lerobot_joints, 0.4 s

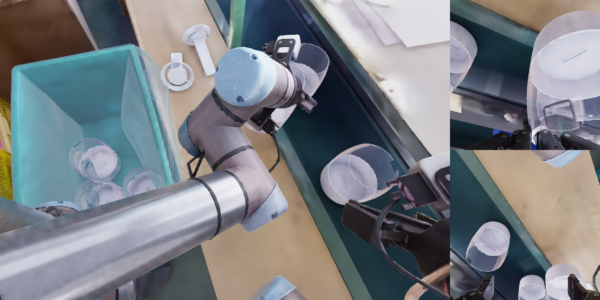R joints 60 -146 115 -84 -77 -28, 256 -193 415, 48 -1 -88, -2 100 -2, 88. L joints 42 -85 116 -166 -82 -13, 547 -93 283, 58 -45 -68, 55 83 -8, 7. Camera 150 31 740, 41 3 -91, 22 -97 6
{"right_j1.pos": 59.8, "right_j2.pos": -146.1, "right_j3.pos": 115.2, "right_j4.pos": -83.8, "right_j5.pos": -76.8, "right_j6.pos": -28.2, "right_grip.pos": 100, "left_j1.pos": 41.6, "left_j2.pos": -85.1, "left_j3.pos": 115.8, "left_j4.pos": -166.5, "left_j5.pos": -82.2, "left_j6.pos": -12.8, "left_grip.pos": 7}

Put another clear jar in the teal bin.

{"right_j1.pos": 59.8, "right_j2.pos": -146.1, "right_j3.pos": 115.2, "right_j4.pos": -83.8, "right_j5.pos": -76.8, "right_j6.pos": -28.2, "right_grip.pos": 100, "left_j1.pos": 57.2, "left_j2.pos": -90.8, "left_j3.pos": 123.9, "left_j4.pos": -170.6, "left_j5.pos": -82.2, "left_j6.pos": -11.0, "left_grip.pos": 0}
